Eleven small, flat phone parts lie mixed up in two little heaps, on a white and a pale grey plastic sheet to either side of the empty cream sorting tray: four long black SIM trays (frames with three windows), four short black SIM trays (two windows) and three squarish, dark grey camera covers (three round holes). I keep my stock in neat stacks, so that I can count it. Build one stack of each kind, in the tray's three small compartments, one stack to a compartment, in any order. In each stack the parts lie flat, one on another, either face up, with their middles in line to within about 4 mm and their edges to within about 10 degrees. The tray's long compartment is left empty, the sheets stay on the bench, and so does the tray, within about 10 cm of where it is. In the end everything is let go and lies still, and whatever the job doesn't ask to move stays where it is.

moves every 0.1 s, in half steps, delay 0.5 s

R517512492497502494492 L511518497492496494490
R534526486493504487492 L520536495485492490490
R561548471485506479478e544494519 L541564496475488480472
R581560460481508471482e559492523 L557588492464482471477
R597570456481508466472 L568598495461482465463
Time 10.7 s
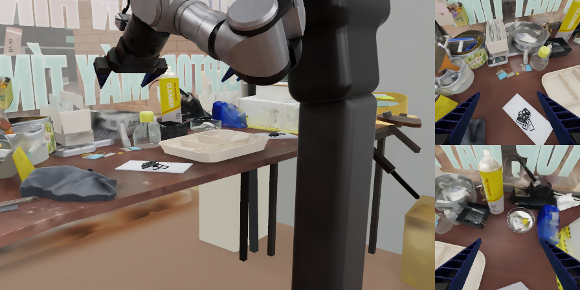C512 R510522626431559541552502586104e598514566 L442518512454558568583501555103e517494421

R600572453478508466480 L568600495461480463474
R602576453478510466470e555488508 L558590494468482464469
R602574453478510466480e561484516 L550576496476486470482
R590566457481506469477 L531552495483490480485e464500521
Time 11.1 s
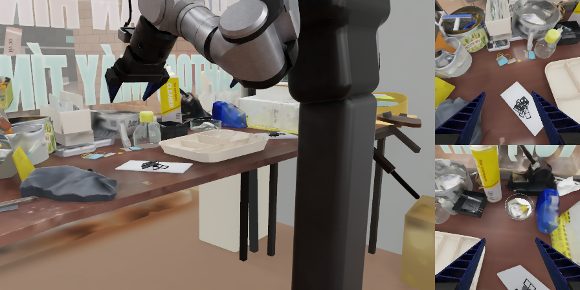C512 R524532620444575536556502583076e604514567 L451534509459579546575501566067e512498427

R574554464482506476487 L520532497487494487493e463488505
R550536477487504484489e535484519 L506514497493498496500
R534524486492504489495e536482532 L503506500
R517512495497500494500 Le486488491
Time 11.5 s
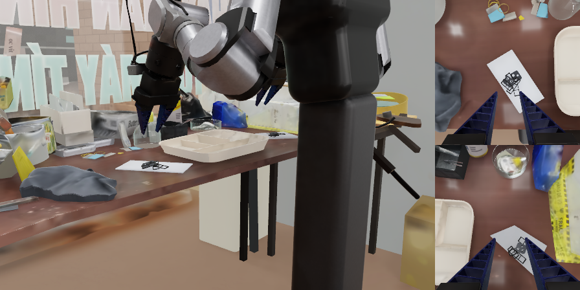C512 R544547611466590526562501578040e613512568 L462551507474594524566499575031e504502436

R506506497 Le486488491
hold
hold
hold
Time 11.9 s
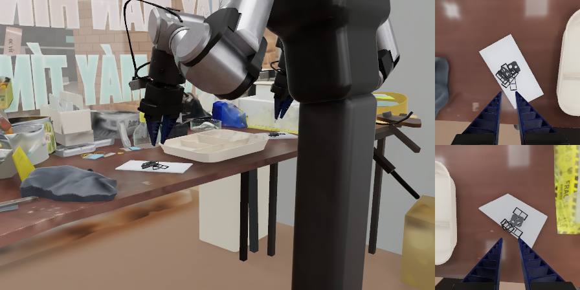C512 R553553606476595520565500576027e619510570 L464554507478596519565500576026e500502437

hold
hold
R504500501500486500500 L500502500500488494500
R507500504500474500500 L500502500502476490500
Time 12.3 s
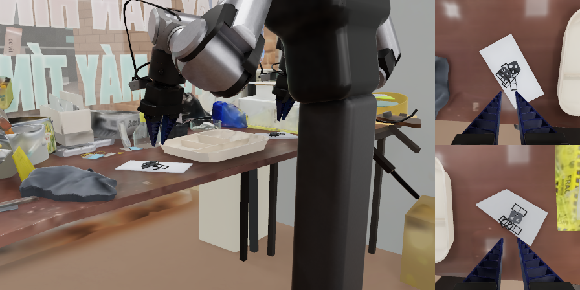C512 R553554606477595519565501576026e621509572 L464554507478596519565500576026e499501437

R513502510501454499500e552458553 L499504501505456482500e483502517
R515506513501436499500e564442569 L499506501506442475500e480500517
R521510516501426499500 L493506498509434475500
R520510514500426500500 L496506501513428473500
R520508517501438499500 L499506501514438478500e511502495
R517508514501448499500e518458541 L497504500514448483500e506492480
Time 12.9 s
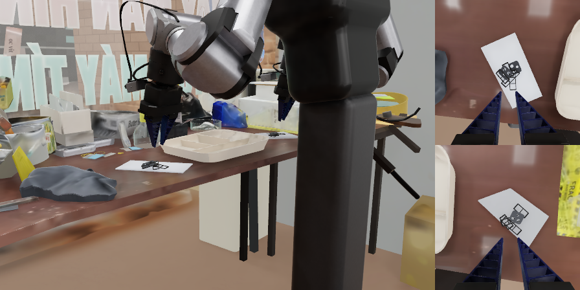C512 R554554606472595512541501591026e627503577 L464555507484597517544492589026e499503440

R508506509500464500500e511470531 L496504493509466492500
R507506507501478499500 L500504497506478494500
R501502501500490500500 L501502499503488497500e496490484
Le490486484
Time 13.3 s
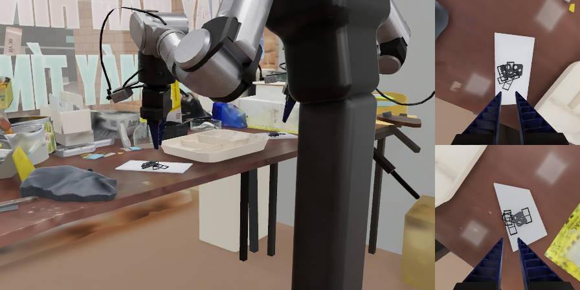C512 R558556609470595497491500600026e635494587 L464556508492598520497479598026e500504441

L501502496
hold
hold
hold
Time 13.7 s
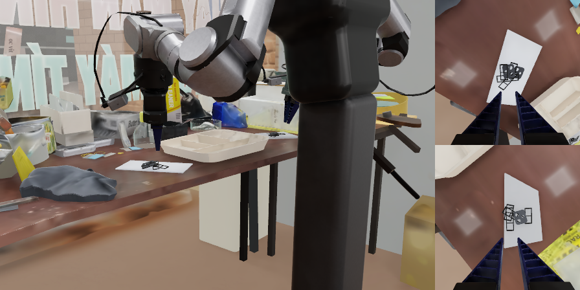C512 R559557610471595493477500597026e637490591 L463556508493597523482476595026e500503439

hold
hold
hold
R497506500 L497506500
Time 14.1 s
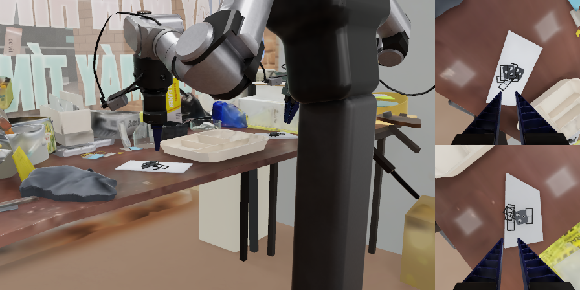C512 R559557610471595493477500597026e636490591 L463557507493597523483476596026e499502438

R494514500 L496514499
R492524497 L493524496e487486487
R490528496 L490528496e483484486
R493528496 L493530493
R493528496 L496528496
R496524496 L497522497
R497518494 L500518500
R499514496 L501514501
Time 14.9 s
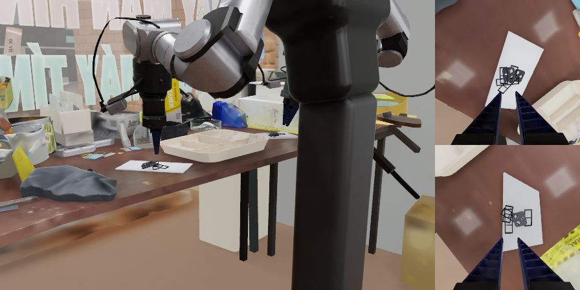C512 R558561610471595493477500597026e635491591 L462560507492597523483476595026e499501437

R499510496 L503512500e493494498
R499506496 L501508499e492494497
R499504496 L500504497
R499504496500500500483 L499502499499502499483
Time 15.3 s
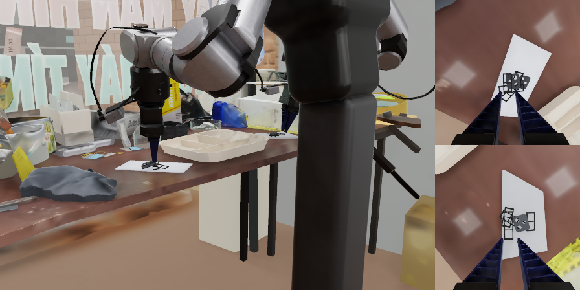C512 R557565610471595493477500597026e634493590 L461564507492597523483476596026e498500436

R499504496500500500483 L499502499499502499483
R499502496499500499490 L497500500500500500491
R499500496499500499494 L499500499500500500495
R500496497500500500494 L499496499500500500495
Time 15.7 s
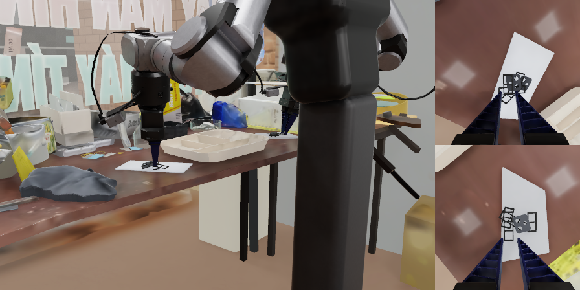C512 R557566610471595493477500597026e634493589 L462566507493597523483476596026e498500436

R500492497500500500494 L500492500500500500495
R501482499500498500504 L501480501497502503504
R503472500500494500500 L504470504494506506500
R506464500501486499500 L513464513489514511500
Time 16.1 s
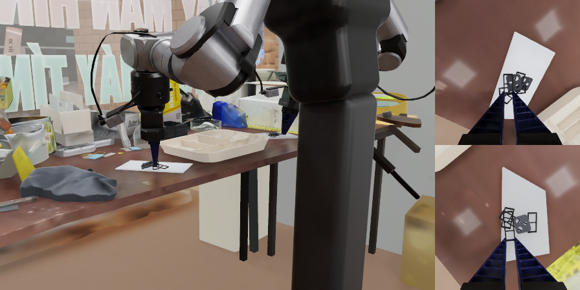C512 R557566610471596493477500597016e634493589 L462566507493597523483476596015e498500436

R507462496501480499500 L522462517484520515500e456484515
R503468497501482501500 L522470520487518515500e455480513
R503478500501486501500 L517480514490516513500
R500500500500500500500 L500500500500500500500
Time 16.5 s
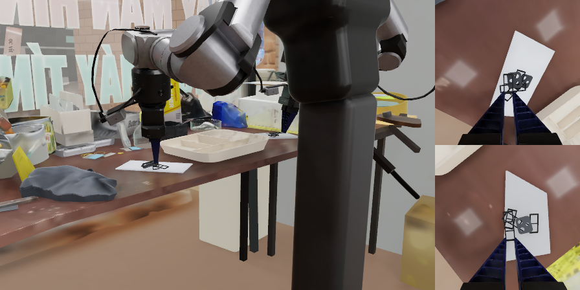C512 R557563609471595492475501597013e634492590 L462563507492598520485479596015e496499436

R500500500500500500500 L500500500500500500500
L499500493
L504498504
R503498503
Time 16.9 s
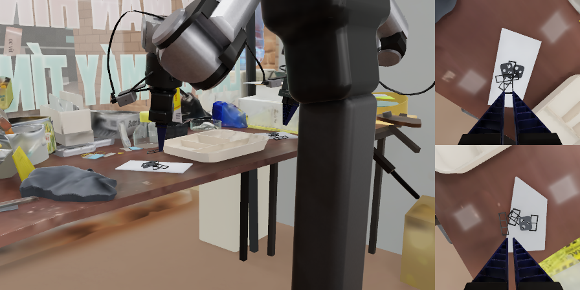C512 R557557607471595489464500593010e635490593 L466557510485598513497487599015e490497438

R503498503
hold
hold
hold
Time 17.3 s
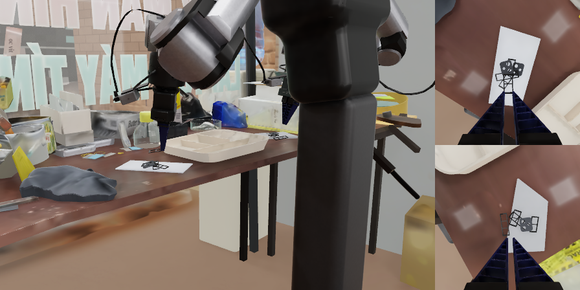C512 R557557607471595488463501593010e635489593 L466558509485598512497488599015e489497439

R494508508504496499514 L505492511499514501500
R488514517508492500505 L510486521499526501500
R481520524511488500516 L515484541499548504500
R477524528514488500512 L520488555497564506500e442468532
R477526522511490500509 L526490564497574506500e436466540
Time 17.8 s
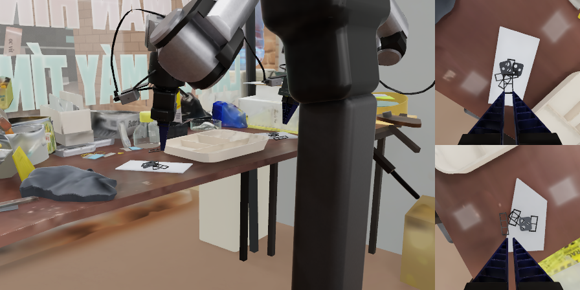C512 R557557607471595488463500593010e635489593 L466557509484598512497488599015e488496440

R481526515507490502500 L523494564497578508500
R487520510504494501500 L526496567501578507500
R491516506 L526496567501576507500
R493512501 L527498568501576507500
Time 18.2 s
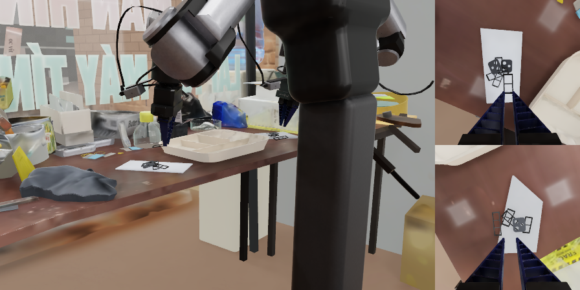C512 R554562613473596495456492589030e633490594 L470555518487598516536490593015e482494445

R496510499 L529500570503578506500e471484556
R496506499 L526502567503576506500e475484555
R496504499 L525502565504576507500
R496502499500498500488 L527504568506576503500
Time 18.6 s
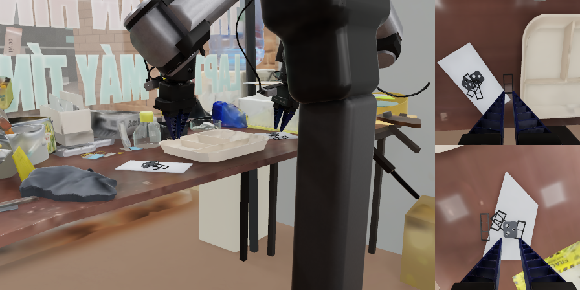C512 R552565615473596497453489587030e631492595 L475554531492597522581494558015e473490455

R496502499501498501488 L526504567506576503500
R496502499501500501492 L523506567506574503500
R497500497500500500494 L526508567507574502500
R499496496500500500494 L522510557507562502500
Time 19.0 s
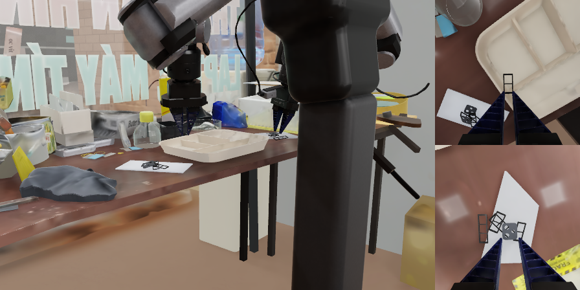C512 R552566615473596497453489588030e630492595 L480554544500597526599497511015e469488465

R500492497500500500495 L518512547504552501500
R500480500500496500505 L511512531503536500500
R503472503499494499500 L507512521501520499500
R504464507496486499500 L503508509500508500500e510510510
